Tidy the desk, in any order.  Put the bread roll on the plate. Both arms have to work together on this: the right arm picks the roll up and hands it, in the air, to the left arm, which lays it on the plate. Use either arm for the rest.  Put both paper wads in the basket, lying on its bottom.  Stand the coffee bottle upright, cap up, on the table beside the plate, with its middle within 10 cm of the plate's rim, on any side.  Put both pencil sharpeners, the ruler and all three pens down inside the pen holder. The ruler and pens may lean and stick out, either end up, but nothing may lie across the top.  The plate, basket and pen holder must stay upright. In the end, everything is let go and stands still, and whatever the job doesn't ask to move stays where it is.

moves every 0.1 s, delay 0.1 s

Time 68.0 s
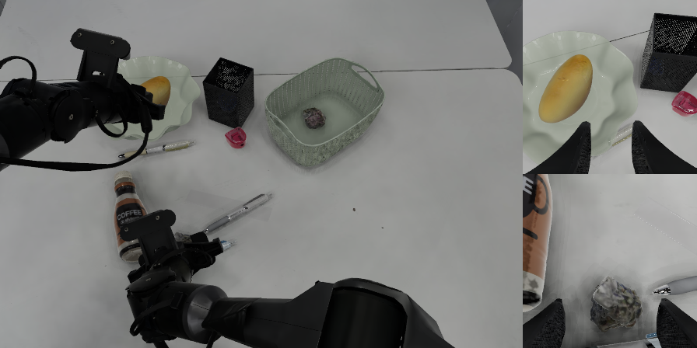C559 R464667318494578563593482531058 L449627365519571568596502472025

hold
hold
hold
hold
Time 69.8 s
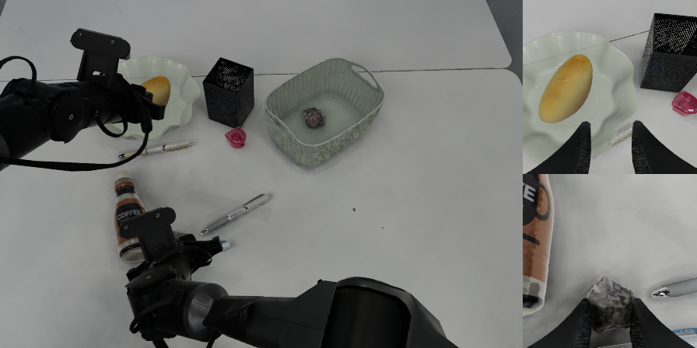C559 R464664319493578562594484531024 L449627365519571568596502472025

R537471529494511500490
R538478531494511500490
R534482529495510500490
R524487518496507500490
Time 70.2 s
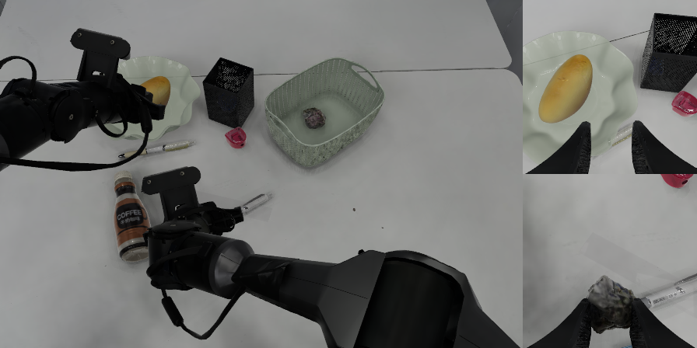C559 R474655328498581559597487520024 L449627365519571568596502472025

R522485518497506501490
R523482522497507503490
R525479525496508504490
R521483520497506503490
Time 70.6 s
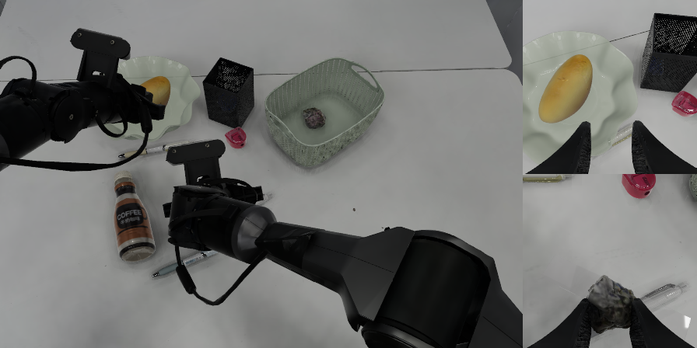C559 R481652336502583555599490513023 L449627365519571568596502472025

R521483520497506503490
R523483522497506503490
R525480525497507504490
R520483519498506503490
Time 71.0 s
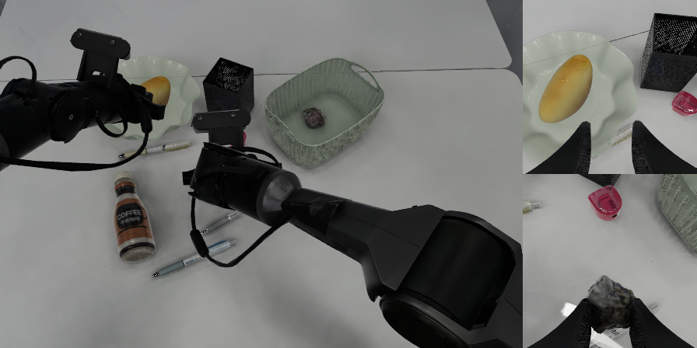C559 R488647344503585553600494505023 L449627365519571568596502472025

R520483519498506504490
R522482521498506505490
R524480524498506506490
R520483519499504504490
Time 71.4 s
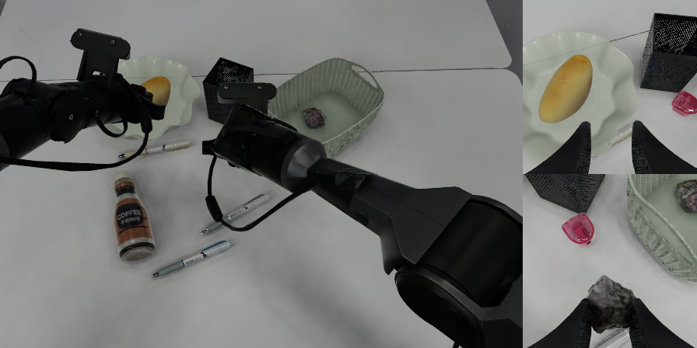C559 R496643352502586551600499497023 L449627365519571568596502472025

R520484519499504504490
R522484522499504505490
R523483526499505506490
R519487520499504504490
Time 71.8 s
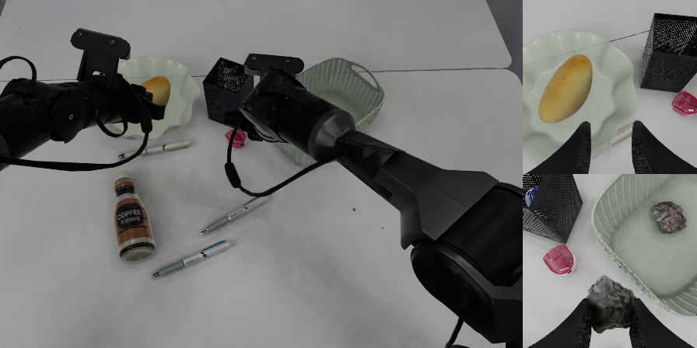C559 R503639360501587550599504491023 L449627365519571568596502472025

R520498520497503503490
R522508522495503503490
R523514525494503504490
R518511518496503502490
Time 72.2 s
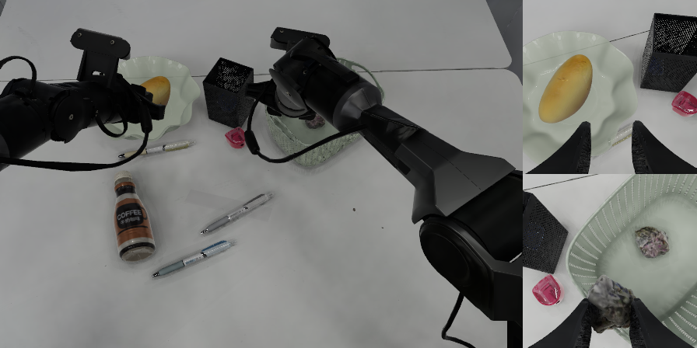C559 R511637369499587549599509485023 L449627365519571568596502472025

R515518514494501502490
R512526513492499503490
R507523508493498503490
R504526503491497503490
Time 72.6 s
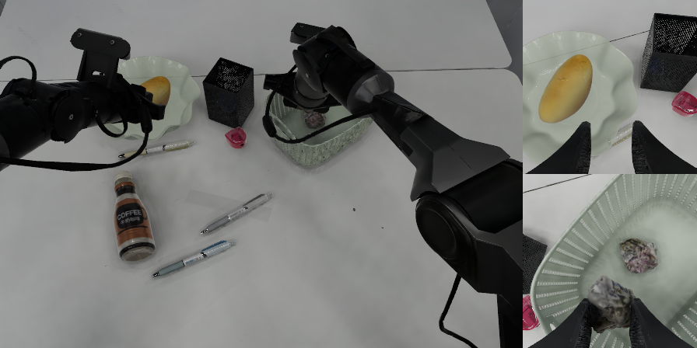C559 R516643375498590544598511482023 L449627365519571568596502472025

R500525499492496502490
R497525498492495502490
R497518497494496502490
R498514497495497502490
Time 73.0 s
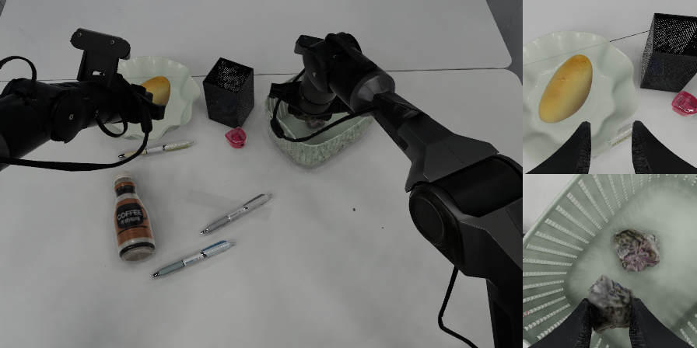C559 R518652376495593536598512484023 L449627365519571568596502472025

R498512498495498502490
R497512498496497502490
R498512497496497502490
R498510497496498502490
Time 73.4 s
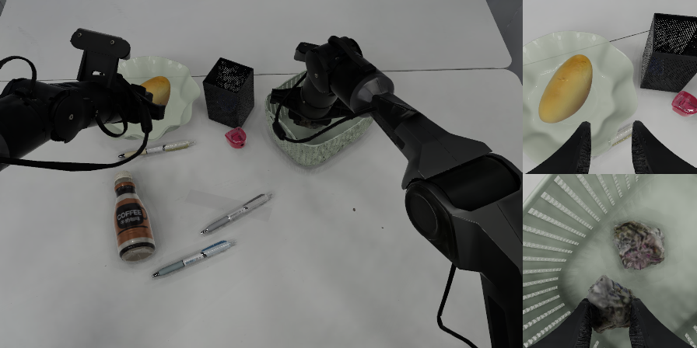C559 R517656376492594532598513485023 L449627365519571568596502472025

R498510498496498502504
R498509498497498501500
R498509497497498501490
R498506497497498501490
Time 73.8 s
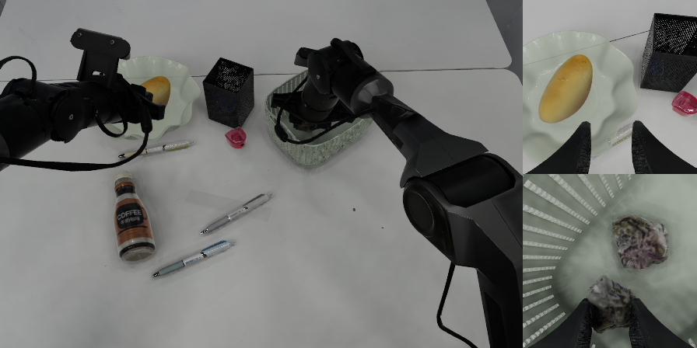C559 R518659376491595529598514486023 L449627365519571568596502472025

R498503498498499501504
R498501498
R498500498499499501490
R498500498
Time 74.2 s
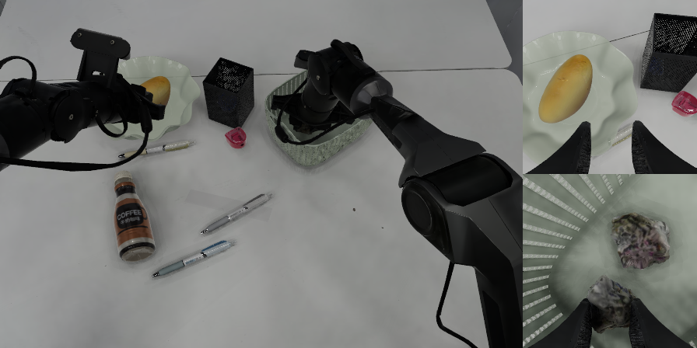C559 R518660376490596528598514487023 L449627365519571568596502472025

R498500498499499501504
R498500498
R499500499499500500490
hold
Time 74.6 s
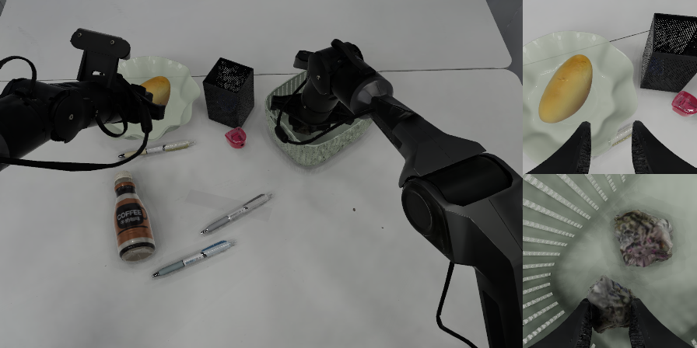C559 R517660375490596527598514487023 L449627365519571568596502472025

R500500499500500500504
hold
R500501499500500500490
hold
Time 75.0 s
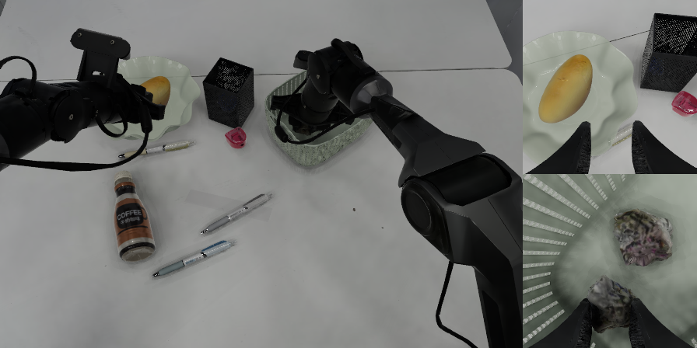C559 R517660375490596527598514487023 L449627365519571568596502472025

R500500500500500500504
hold
R499499500501500500490
R499499500500500500516
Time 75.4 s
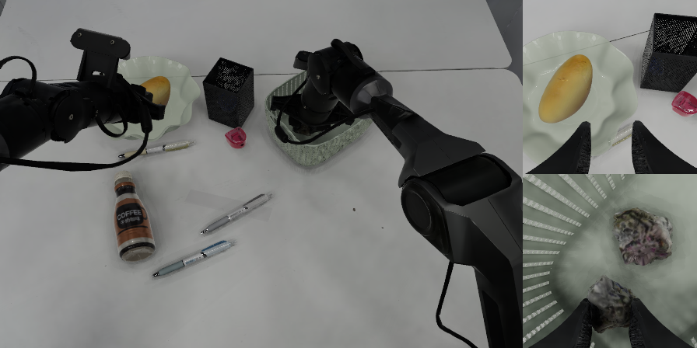C559 R517660375490596526598514487023 L449627365519571568596502472025

R499499501500500500516
R499498501501500501509
R499498501
hold
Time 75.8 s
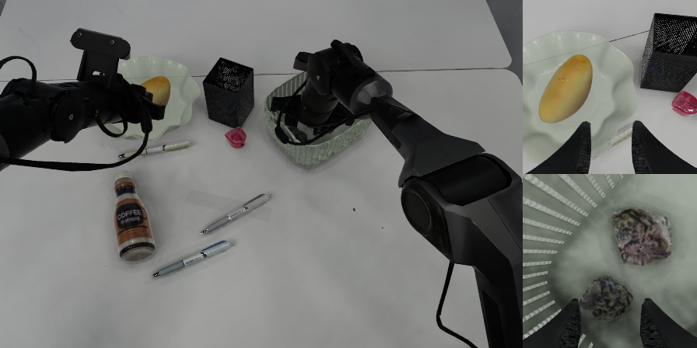C559 R517661375490596527598514487037 L449627365519571568596502472025

hold
hold
hold
hold
hold
